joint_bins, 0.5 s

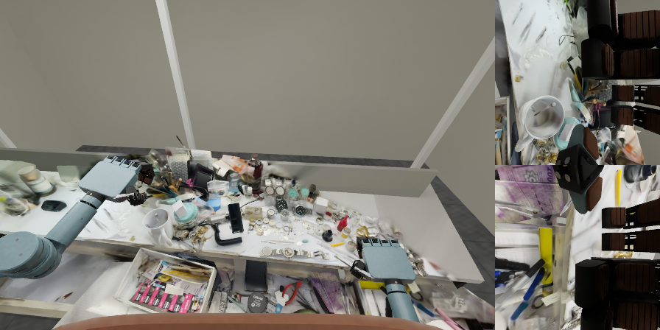R joints 115 -53 -11 81 -68 -90 -57, 389 -378 31, 13 -10 -99, -84 51 -16, 17, tips -72 -79 102, -71 -104 107, -49 -117 107, -14 -81 61, 5 -92 52. L joints -152 -36 0 118 46 -56 80, 508 330 249, 26 3 -97, 96 11 26, 36, tips -73 78 104, -75 121 111, -53 135 111, -12 83 62, 8 92 53. Torso joints 254. Base. Camera 57 0 704, 78 1 -63, 1 -100 -1

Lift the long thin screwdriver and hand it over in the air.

103 81 149 34 92 102 153 32 128 128 128 128 128 128 128 128 128 128 128 128 128 128 128 128 128 128 128 128 128 128 63 128 128 128 128 128 128 128 128 128 128 128 128 128 128 128 128 128 128 128
